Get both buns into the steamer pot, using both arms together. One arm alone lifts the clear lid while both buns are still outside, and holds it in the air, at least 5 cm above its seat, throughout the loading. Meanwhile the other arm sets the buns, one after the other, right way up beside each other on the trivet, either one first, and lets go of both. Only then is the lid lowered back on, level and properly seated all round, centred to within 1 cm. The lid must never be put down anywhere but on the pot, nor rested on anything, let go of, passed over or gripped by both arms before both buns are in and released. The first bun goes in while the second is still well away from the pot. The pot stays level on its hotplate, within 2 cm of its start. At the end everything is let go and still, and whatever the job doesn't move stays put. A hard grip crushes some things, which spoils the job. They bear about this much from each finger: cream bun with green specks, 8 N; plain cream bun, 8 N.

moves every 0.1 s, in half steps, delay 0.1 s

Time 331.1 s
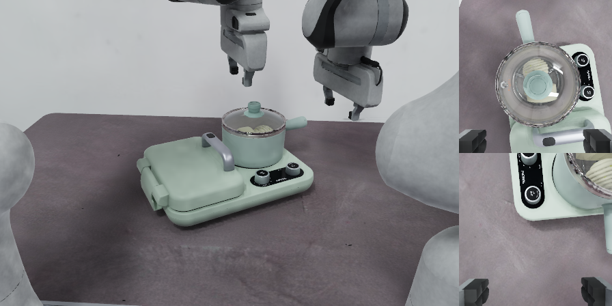C530 R565592452500600500463500593078e573476353 L508576462500600500531500405076e440483373

hold
hold
hold
hold
hold
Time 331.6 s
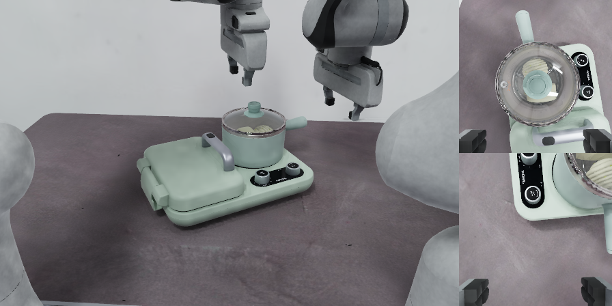C530 R565592452500600500463500593078e573476353 L508576462500600500530500405076e440483372

hold
hold
hold
hold
hold
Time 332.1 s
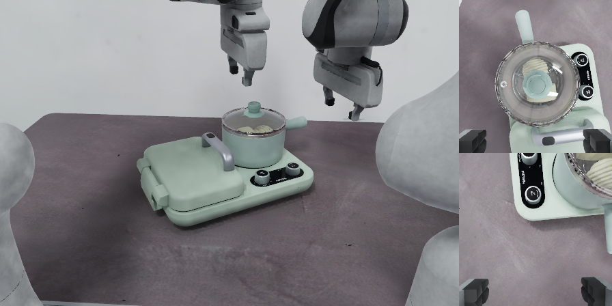C530 R565592452500600500463500593078e573476353 L508576462500600500530500405076e440483372

done
